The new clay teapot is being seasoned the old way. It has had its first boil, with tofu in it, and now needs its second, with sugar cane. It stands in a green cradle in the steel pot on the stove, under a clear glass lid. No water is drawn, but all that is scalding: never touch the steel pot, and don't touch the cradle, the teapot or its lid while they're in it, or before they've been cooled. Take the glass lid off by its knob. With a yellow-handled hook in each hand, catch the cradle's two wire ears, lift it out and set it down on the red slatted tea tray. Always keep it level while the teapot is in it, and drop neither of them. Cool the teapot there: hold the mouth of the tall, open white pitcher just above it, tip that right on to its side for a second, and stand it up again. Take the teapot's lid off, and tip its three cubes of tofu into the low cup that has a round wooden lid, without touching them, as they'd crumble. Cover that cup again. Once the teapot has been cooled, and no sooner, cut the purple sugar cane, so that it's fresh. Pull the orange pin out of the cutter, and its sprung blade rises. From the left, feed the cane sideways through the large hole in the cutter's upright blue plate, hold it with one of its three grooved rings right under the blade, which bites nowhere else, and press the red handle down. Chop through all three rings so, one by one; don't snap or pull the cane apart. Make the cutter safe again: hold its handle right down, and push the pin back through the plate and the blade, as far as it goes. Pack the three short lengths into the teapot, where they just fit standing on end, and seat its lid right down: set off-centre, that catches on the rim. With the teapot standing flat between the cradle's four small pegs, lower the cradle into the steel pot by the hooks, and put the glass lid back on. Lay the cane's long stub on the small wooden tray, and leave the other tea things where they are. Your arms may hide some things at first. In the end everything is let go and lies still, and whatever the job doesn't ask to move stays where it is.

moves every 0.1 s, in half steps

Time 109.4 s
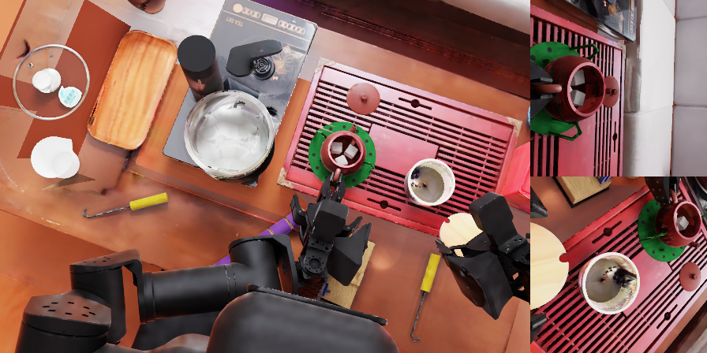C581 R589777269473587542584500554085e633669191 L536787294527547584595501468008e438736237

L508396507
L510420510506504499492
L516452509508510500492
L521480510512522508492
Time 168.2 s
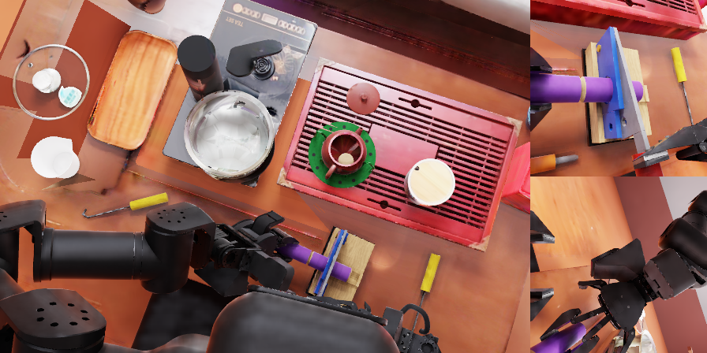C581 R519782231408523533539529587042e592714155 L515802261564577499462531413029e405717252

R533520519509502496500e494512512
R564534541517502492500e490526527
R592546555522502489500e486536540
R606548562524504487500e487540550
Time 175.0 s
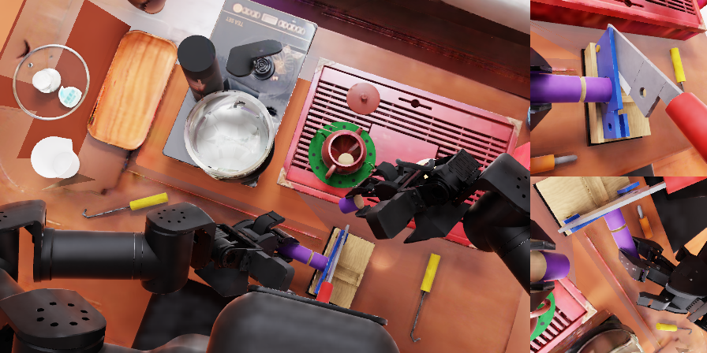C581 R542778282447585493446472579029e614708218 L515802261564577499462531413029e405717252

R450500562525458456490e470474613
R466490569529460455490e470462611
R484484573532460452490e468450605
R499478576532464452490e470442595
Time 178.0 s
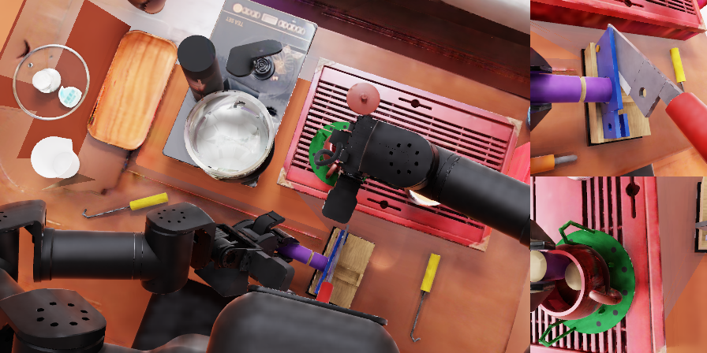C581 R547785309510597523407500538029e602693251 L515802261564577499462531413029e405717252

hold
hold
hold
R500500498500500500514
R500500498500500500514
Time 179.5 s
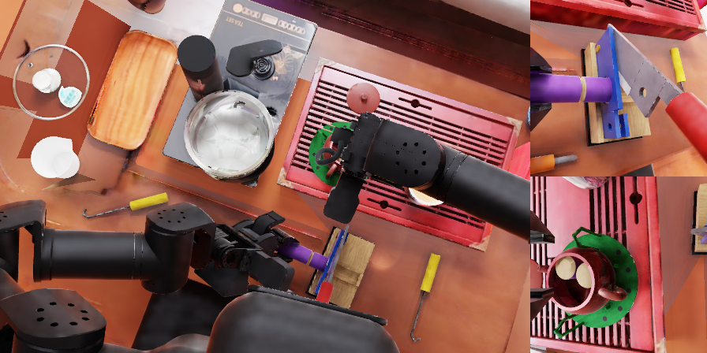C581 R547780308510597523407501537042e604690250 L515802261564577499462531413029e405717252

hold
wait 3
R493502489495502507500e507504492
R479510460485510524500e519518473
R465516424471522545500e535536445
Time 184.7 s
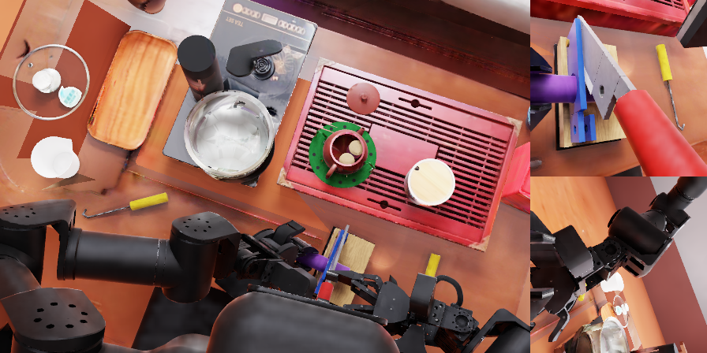C581 R526760243408523532538533586042e624694183 L524802256564577499462531413029e412721254

R482594467508502498500e457570481
R469616445503502497500e443582474
R464612430499500496500e441572472
R472584439e456548477
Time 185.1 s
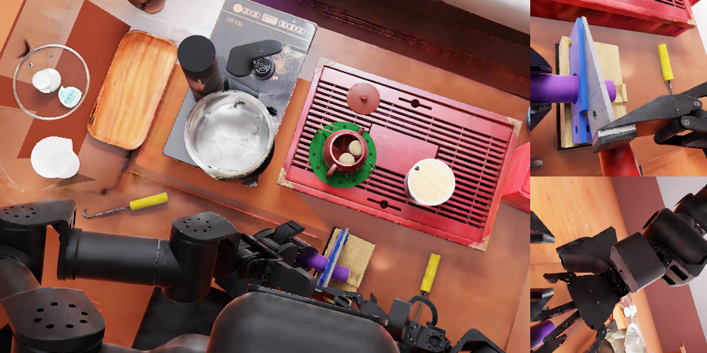C581 R520778235408522534539528587042e615707179 L524802256564577499462531413029e412721254

R486544464e479520488
R497516484
R500508490
R498508492
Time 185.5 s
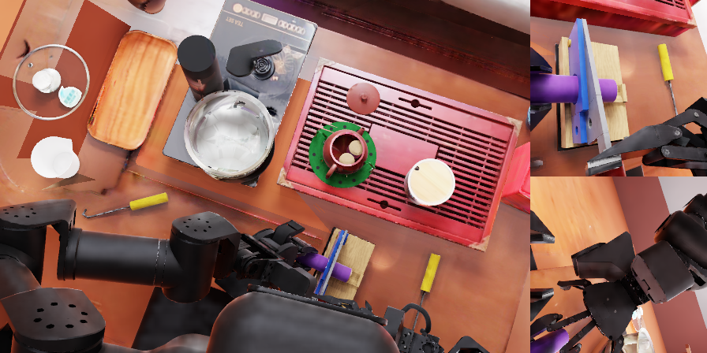C581 R519781232409522534539529587042e613710178 L524802256564577499462531413029e412721254

R498506492
R498506492
R499504494
R499502496
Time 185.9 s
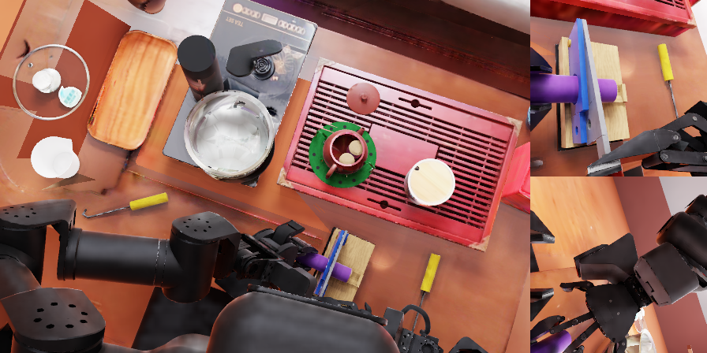C581 R519782231409523533539529587042e613710178 L524802256564577499462531413029e412721254

hold
R500508500505500497500e496504501
R500524500518500490500e487514497
R499540496529500485500e474526495
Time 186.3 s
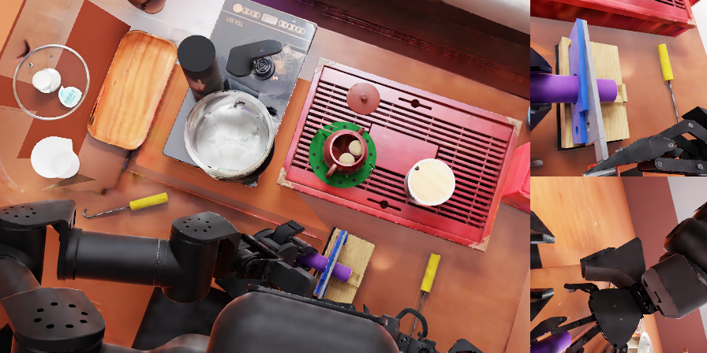C581 R518784230409524535539519590042e611712178 L524802256564577499462531413029e412721254

R498544490533502484500e468530493
R497542484528502488500e470526492
R497528486517500492500e479518497
R501514494505500497500e491506498
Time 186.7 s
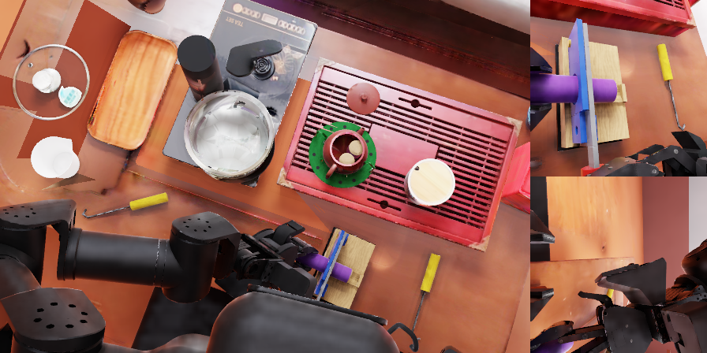C581 R517791228411524539540501591042e606716177 L524802256564577499462531413029e412721254

R504504501
R503502503
R503502503
R503502503
R503502505
R503502503
R503502503
R503502503
R503502503
R503502503
R503502503
R503502503
R503502503
R503502503 L479500509
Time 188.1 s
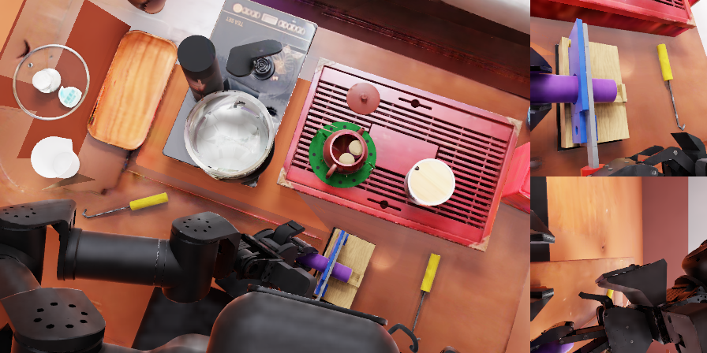C581 R517791227411524539540501591042e606717177 L524802256564577499462531413029e411720254

R503502503 L457500518
R503502503 L436494527498492500490
R503502503 L430488528496484501490
R503502503 L443488519498484500490
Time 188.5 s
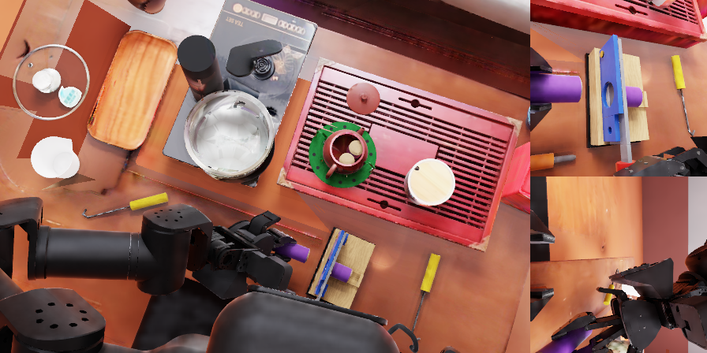C581 R517791227411524539540501591042e606717177 L512800261564577503468530410029e402715253

L444488515496482499490
L436482516494478499490
L427482520496476501490
L456488512498486498490
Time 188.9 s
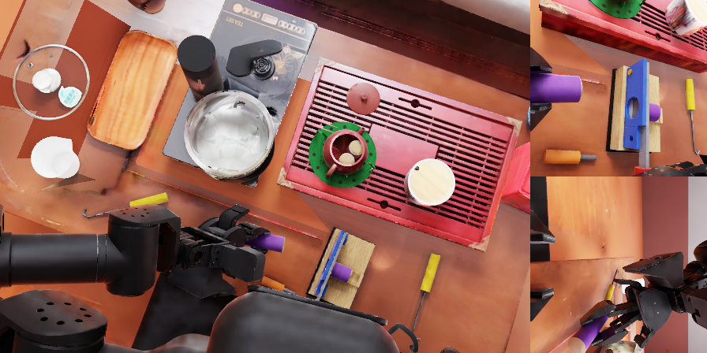C581 R517791227411524539540501591042e606717177 L501796265564576509481528406029e393707249

L455490510496486499490
L440484517496478499490
R503500503 L425484521496476501490
L453488510496486501490
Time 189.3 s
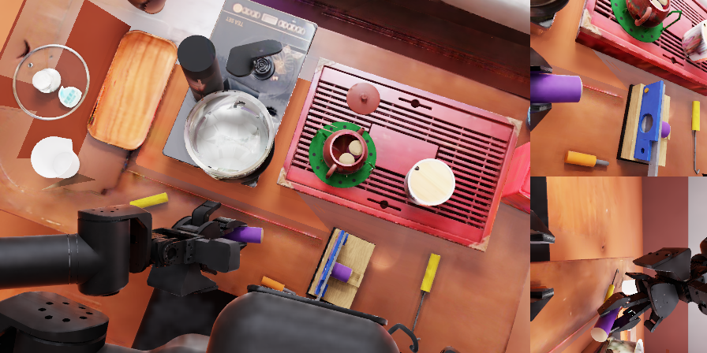C581 R517791227411524539540501591042e606717177 L490793268563576516494525403029e386699246

L454490512496486501490
L441484519496478499490
L425486523496476501490
L454492512498486500490
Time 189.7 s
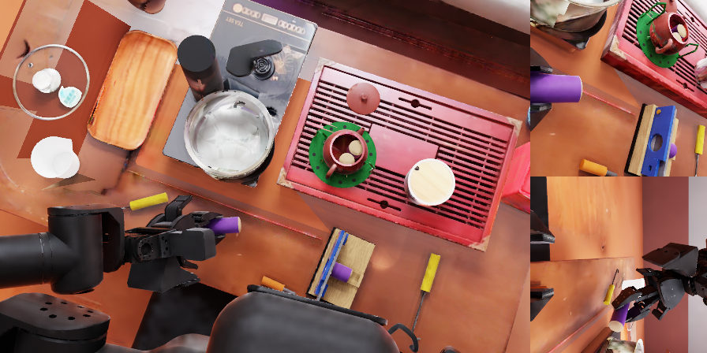C581 R517791228411524539540501591042e606716177 L479789271562575522508522403029e381690244

L455494518496484499490
L443492527494478499490
L428494535497476503490
L434496535496474501490
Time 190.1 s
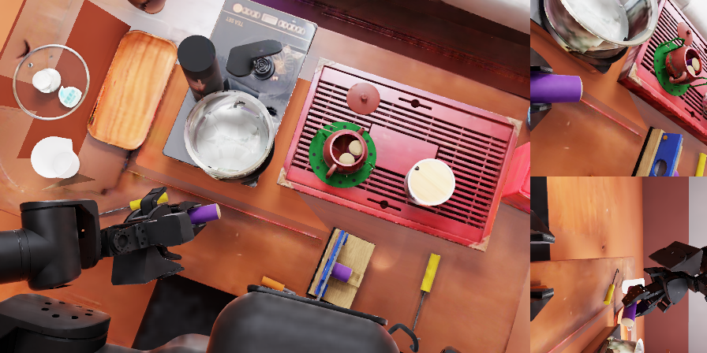C581 R517791228411524539541501591042e606716177 L469787277559575529523518405029e378683243

L435500541494474499490
L439500540494476499490
L441504546496476501490
L441508550496474501490
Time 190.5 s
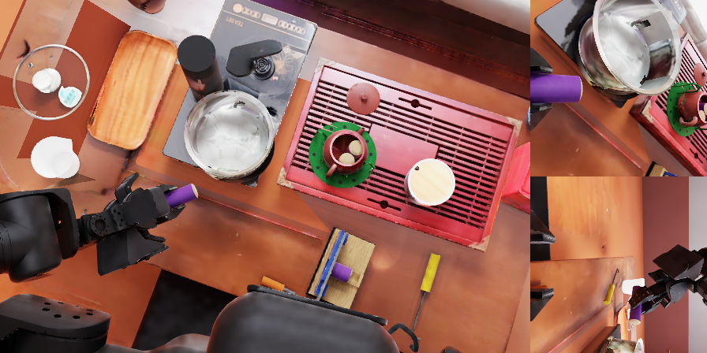C581 R517791228411524539541501591042e606716177 L459787285555576536540513410029e377678243

L444508551496476501490
L449510554496476501490
L450512562496474501490
L454514561496476501490
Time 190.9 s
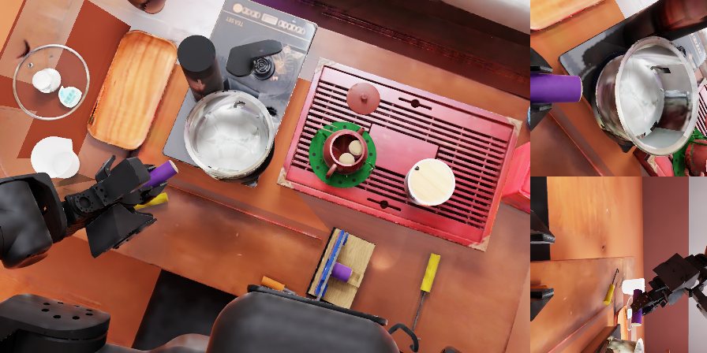C581 R517791228411524539541501591042e606716177 L449789296548577542556510418029e377678243

L459516564496476499490
L461518566496476499490
L462520568496476501490
L475512543498484500490
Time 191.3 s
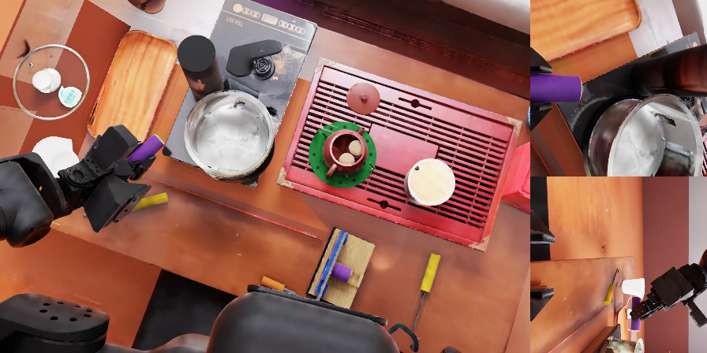C581 R517791228411524539541501591042e606716177 L443793308542578546569506428029e378683245

L475512544498484500490
L469520556496480501490
L465520571498478500490
L474512547498484500490
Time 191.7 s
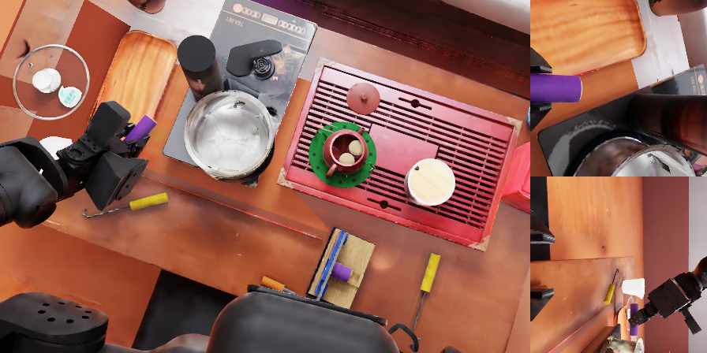C581 R517791228411524539541501591042e606716177 L440796317537579549577504436029e380687247

L473514545498484500490
L469520556496480499490
L464522569496476499490
L472512547498484500490
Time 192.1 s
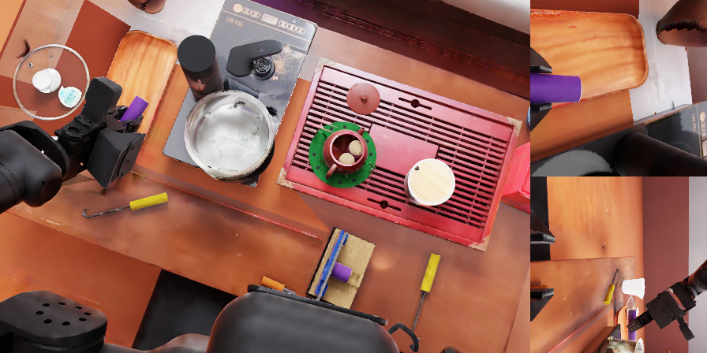C581 R517791228411524539541501591042e606716177 L435800328531580552585501448029e384693250

L476512538498486502490
L476518538496486501490
L476516540498486500490
L479518527498490502490
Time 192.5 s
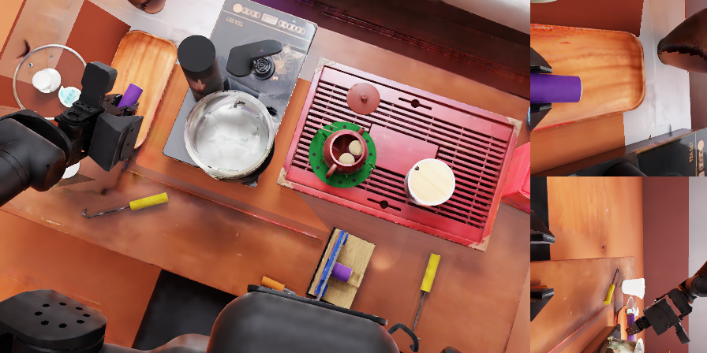C581 R517791228411524539541501591042e606716177 L432803335526581553590500456029e387697252

L487522513
L489522507
L488520503
L492516500
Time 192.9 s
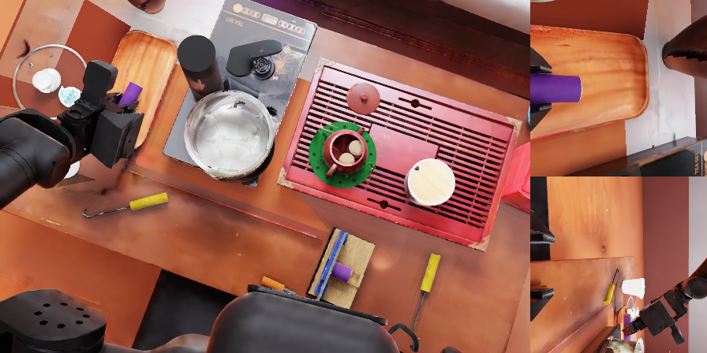C581 R517791228411524539541501591042e606716177 L431807337525581553590500457029e390700253

L492514500
L492516500
L491516498
L493514497
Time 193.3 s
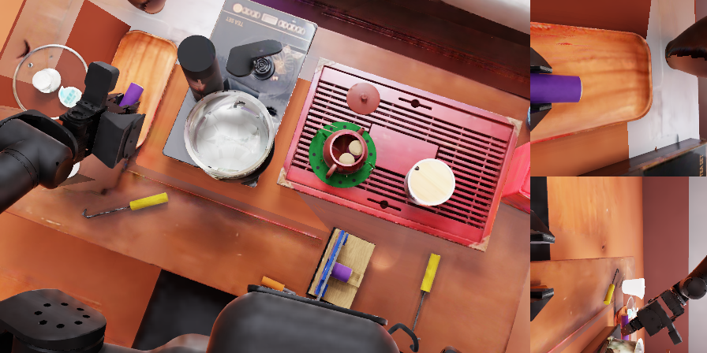C581 R517791228411524539541501591042e606716177 L431809337525581553590500457029e391701253

L491510498
L493506497
L493504497
L493504497
L493502497
L491502498
L493502497
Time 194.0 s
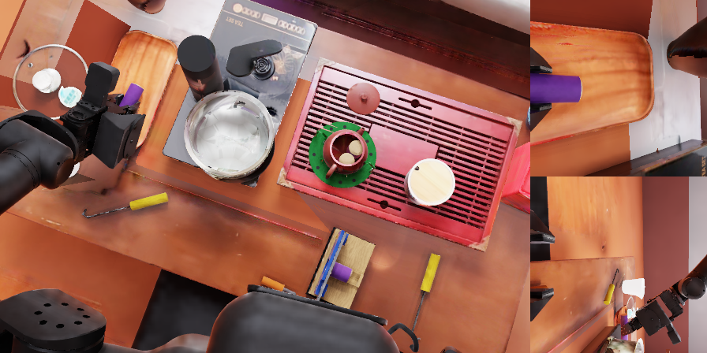C581 R517791228411524539541501591042e606716177 L431810337525581553590500457029e391702254

L495502497
L495502497
hold
hold
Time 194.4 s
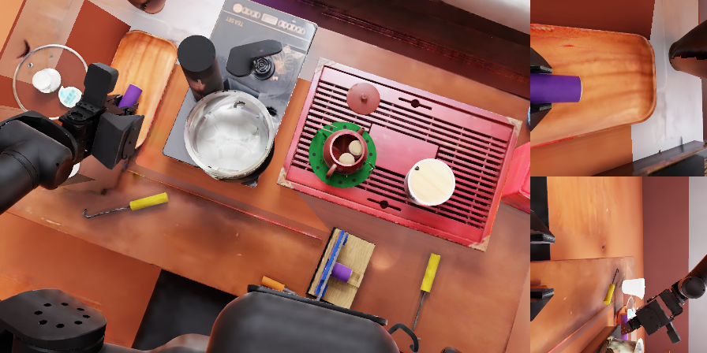C581 R517791228411524539541501591042e606716177 L430810336525581553590500457029e391702253

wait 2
L500500500500498498514
L500500500500500498513
L500500502500500500511
hold
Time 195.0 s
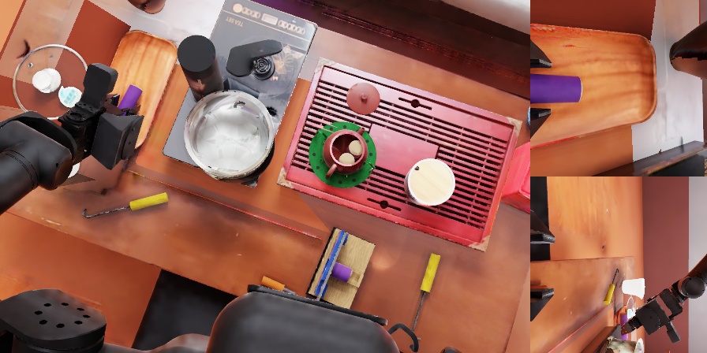C581 R517791228411524539541501591042e606716177 L430810336525581553590500457041e391702253

hold
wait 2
L502478500
L502456500
L503450497502502500500
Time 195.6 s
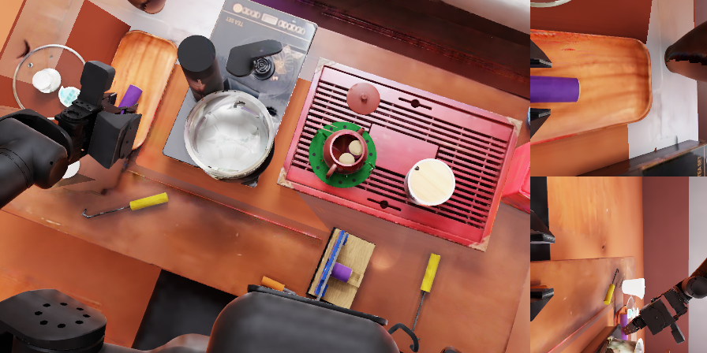C581 R517791228411524539541501591042e606716177 L430807336525582552590500457041e389699253

L508456492502506500500
L515470474500512498500
L518482463500516498500
L526492443500522498500
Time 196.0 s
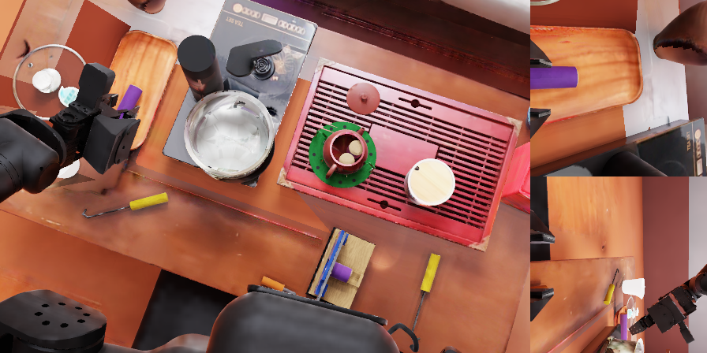C581 R517791228411524539541501591042e606716177 L433799331530581551586500449041e385693251

L529496430500526498500
L524500435498524500500
L527500437498524500500
L534498433500526498500
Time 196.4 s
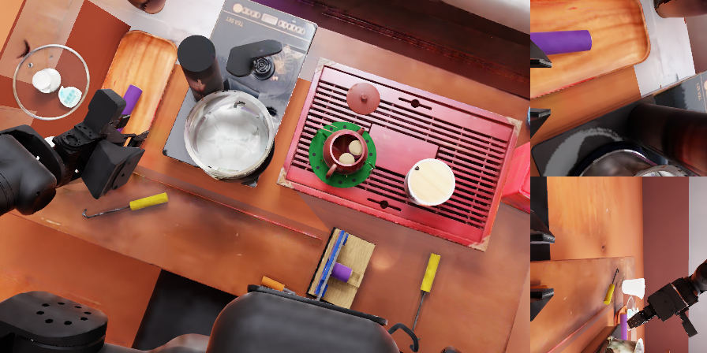C581 R517791228411524539541501591042e606716177 L439798319539580545575500434041e382689248

L529500438500524498500
L533502437500524498500
L537500436500526498500
L536502441498524498500
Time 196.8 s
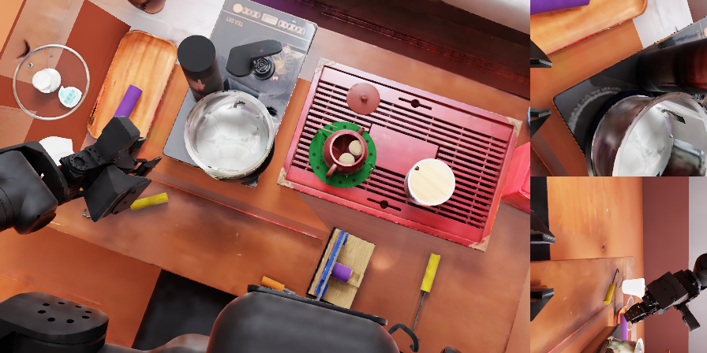C581 R517791228411524539541501591042e606716177 L445798308547580538564500423041e380687246

L535504445498524498500
L540504442500526498500
L539506444500524498500
L543506443498524498500
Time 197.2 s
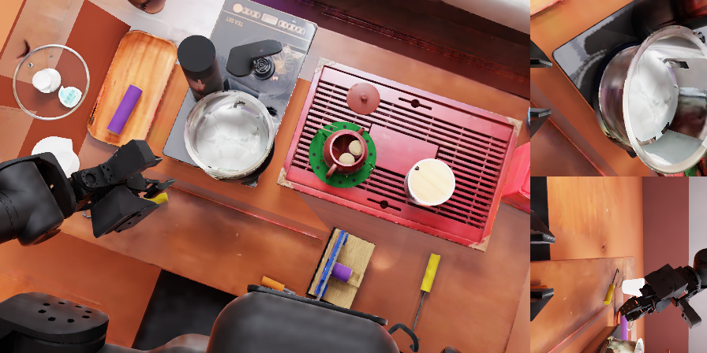C581 R517791228411524539541501591042e606716177 L452798298553579530549499413041e380687246

L546506441500526498500
L544506447500524498500
L544506447498524498500
L547506444500526498500
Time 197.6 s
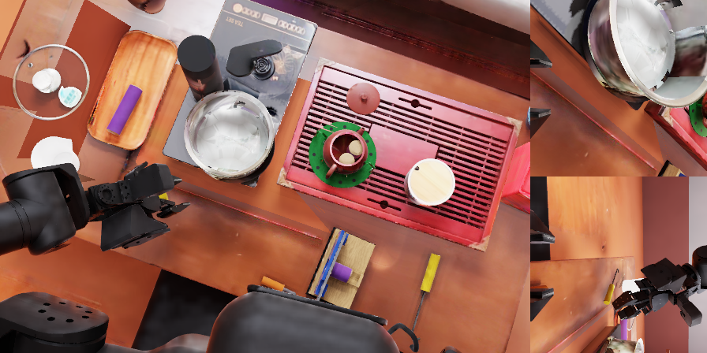C581 R517791228411524539541501591042e606716177 L462800286559579518530499405041e381690246

L544504449500524498500
L544506449500524498500
L550506448500526498500
L546506451500524498500
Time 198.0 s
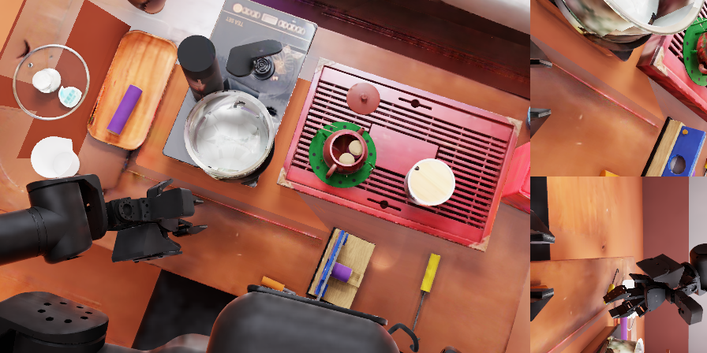C581 R517791228411524539541501591042e606716177 L471801276562578507513499401041e383694247

L547506453500524498500
L548508448500526500500
L546504451500524498500
L544504451500524498500
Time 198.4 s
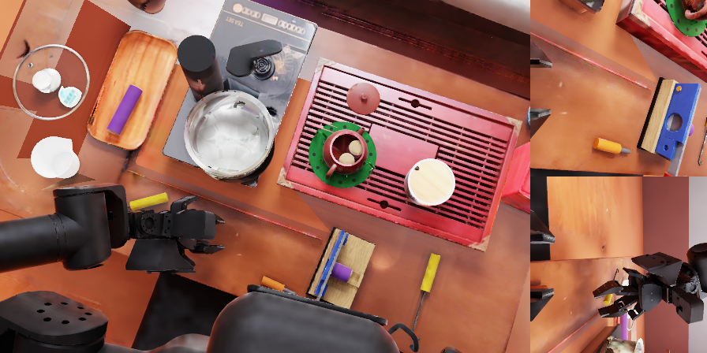C581 R517791228411524539541501591042e606716177 L480802266563578496495499400041e387699248

L546508449500526498500
L546506451500524498500
L543506454500524498500
L541504454500524498500
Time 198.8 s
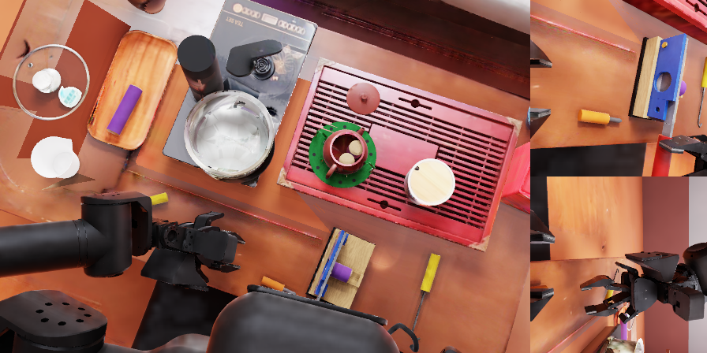C581 R517791228411524539541501591042e606716177 L490804257562577485477500403041e391704249

L538504459500520500500
L526504470500514500500
L523502474500512498500
L518504480500510500500
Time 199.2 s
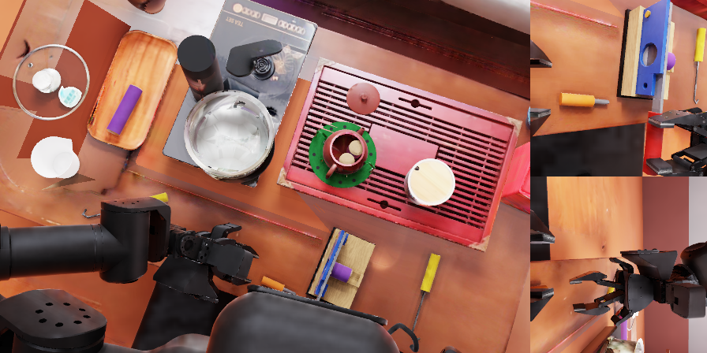C581 R517791228411524539541501591042e606716177 L495804251560577479467500406041e394708251

L516504482500510500500
L513502485500508500500
L510502488500506500500
L508502488
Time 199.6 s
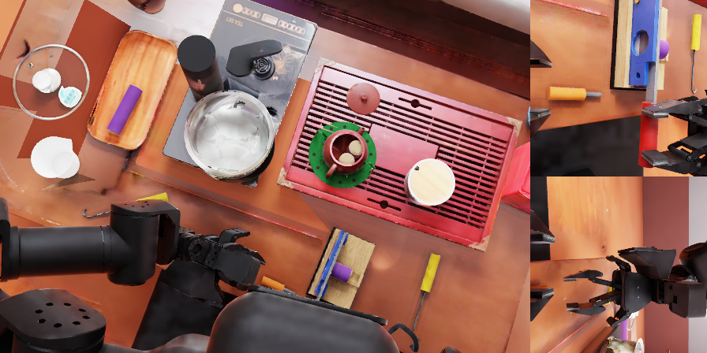C581 R517791228411524539541501591042e606716177 L498805248559577476462500407041e396710251

L508502488500506500500
L508502488500506500500
L508502490500506500500
L505502493
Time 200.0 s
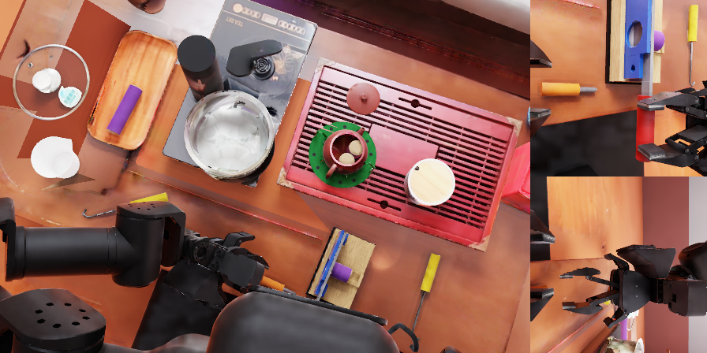C581 R517791228411524539541501591042e606716177 L499805246559577474459500409041e398711252

hold
hold
hold
L513514493e513512501
L541538481e539536501
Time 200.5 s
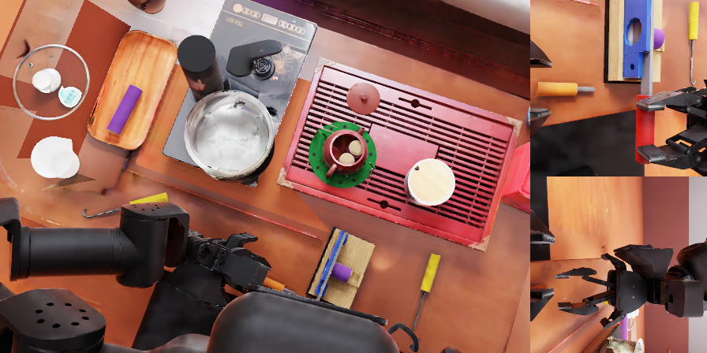C581 R517791228411524539541501591042e606716177 L502807245558577474459500409041e400713252

L548544475e548540502
L523526483e525520501
L501510494
hold
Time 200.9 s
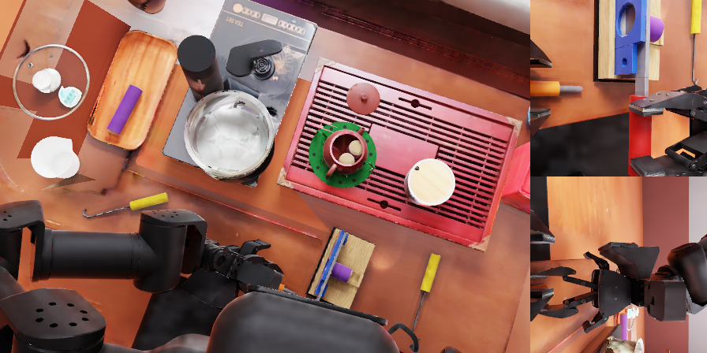C581 R517791228411524539541501591042e606716177 L507811243558577473458500409041e405717252

hold
hold
L500500500500498498460
L500500498500498498460
